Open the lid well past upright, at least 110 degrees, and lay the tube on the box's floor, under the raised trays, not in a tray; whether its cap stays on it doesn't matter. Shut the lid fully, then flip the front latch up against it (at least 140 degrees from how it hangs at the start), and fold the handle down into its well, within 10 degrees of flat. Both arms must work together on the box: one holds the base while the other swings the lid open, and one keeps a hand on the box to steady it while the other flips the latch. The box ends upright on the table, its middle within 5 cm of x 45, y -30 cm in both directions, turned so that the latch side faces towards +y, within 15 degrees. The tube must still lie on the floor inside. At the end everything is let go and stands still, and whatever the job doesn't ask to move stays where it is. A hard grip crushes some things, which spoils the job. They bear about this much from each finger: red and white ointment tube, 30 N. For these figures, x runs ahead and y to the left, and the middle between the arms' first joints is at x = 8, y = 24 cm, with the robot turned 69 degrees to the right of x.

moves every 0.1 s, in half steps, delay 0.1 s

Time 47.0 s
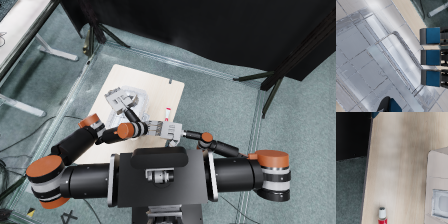C569 R487780304484599496571508430139e609767272 L436750356498599490407502538046e408734303

R497506492 L500506500500502500495
R496512491 L500506500500500500495
R494510489 L498506501
R493510490 L500506500
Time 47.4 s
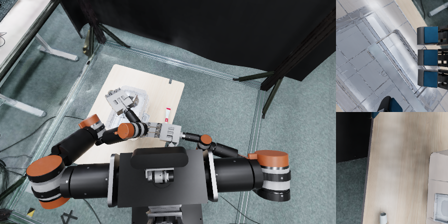C569 R486782302485599496571508430139e608767270 L436751356498599490407502538038e408735302

R494508492 L500506500
R497508492 L500504500
R497508492 L500504500
R494506495 L498502501500500500461
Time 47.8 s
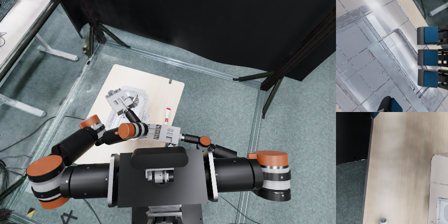C569 R485784301485599496571508430139e607768267 L436752356498599490407502538038e408736302

R493504498 L497500500500500500461
R494504499 Le502508493
R496504501 Le502508493
R494504499
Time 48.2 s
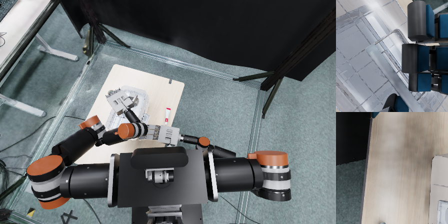C569 R484785300485599496571508430139e605768266 L436752356498599490407502538000e408736301

R494504499
R497502500
R497502500
R497504500
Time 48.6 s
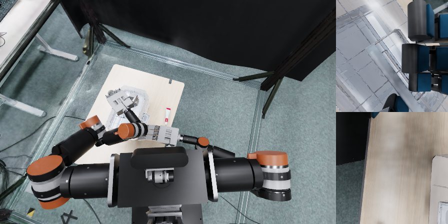C569 R483786300485599496571508430139e604768265 L436752356498599490407502538000e408736301

R497504500
R496502498
R496502498 L498500501
R496502501
